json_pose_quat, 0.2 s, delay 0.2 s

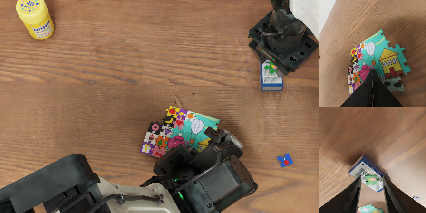R 446 -142 37, -1 0 -100, -68 -73 1, 38. L 280 12 15, 75 4 -66, -45 -70 -55, 0. Camera 5 1 850, 39 7 -92, 6 -100 -5
{"right": {"position": [0.446, -0.142, 0.037], "rotation": [0.001, 0.930, -0.367, -0.006], "gripper": 0.038}, "left": {"position": [0.280, 0.012, 0.015], "rotation": [0.176, -0.845, 0.343, -0.370], "gripper": 0.000}}

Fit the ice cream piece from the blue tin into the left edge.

{"right": {"position": [0.445, -0.141, 0.035], "rotation": [0.001, 0.930, -0.367, -0.009], "gripper": 0.018}, "left": {"position": [0.265, 0.018, -0.010], "rotation": [0.163, -0.854, 0.371, -0.326]}}
